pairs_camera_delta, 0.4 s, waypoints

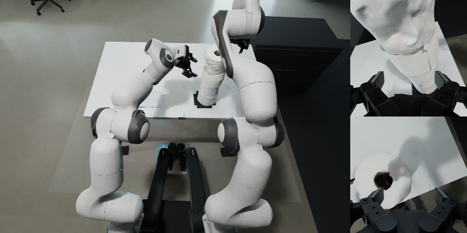R 280 -337 971, 8 32 94, 92 33 -19, 85. L 121 -282 1136, 77 19 61, -3 97 -26, 85. Camera 1096, 2 -54 -84

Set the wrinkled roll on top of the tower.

R: position x=+2 y=-1 z=-1 rotation rx=+0.0 ry=-0.5 rz=-0.5 grip=+1 | L: position x=-2 y=+0 z=-4 rotation rx=+0.1 ry=+1.3 rz=-0.1
